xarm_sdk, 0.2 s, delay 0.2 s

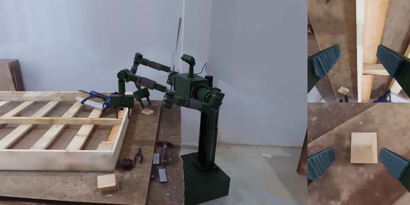R 344 -152 58, -27 42 -87, 85 53 -1, 86. L 647 261 164, 0 -1 -100, 93 -36 0, 71. Camera 944 1677 788, -32 -88 -34, -94 34 0
right.set_servo_cartesian([344.1, -151.8, 57.8, -179.4, -29.8, 121.8])
right.set_gripper_position(849)
left.set_servo_cartesian([647.1, 261.4, 163.9, 179.7, 0.4, 68.7])
left.set_gripper_position(698)

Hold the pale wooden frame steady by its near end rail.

right.set_servo_cartesian([357.0, -151.6, 50.2, -180.0, -27.0, 121.9])
left.set_servo_cartesian([654.8, 270.7, 143.4, 179.7, 0.4, 68.8])
left.set_gripper_position(509)
